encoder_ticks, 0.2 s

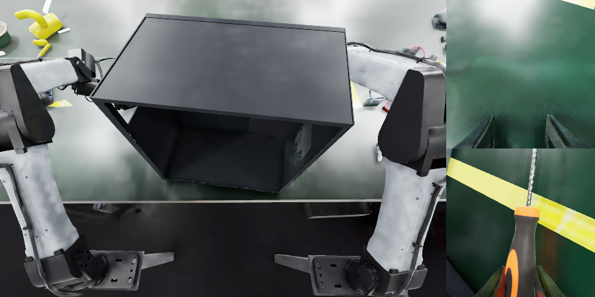R joints 8 133 105 -50 -33 -8, 473 -147 40, 10 57 -82, 37 -78 -50, 23. L joints 13 143 110 -44 49 72, 525 304 14, 32 -70 -64, -91 -42 2, 39. Camera 54 6 554, 45 1 -89, 2 -100 0
2143,3566,3248,1482,1669,1961,23,2196,3675,3297,1549,2607,2866,39

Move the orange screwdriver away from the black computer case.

2133,3534,3260,1486,1652,1953,19,2200,3660,3285,1542,2612,2867,40
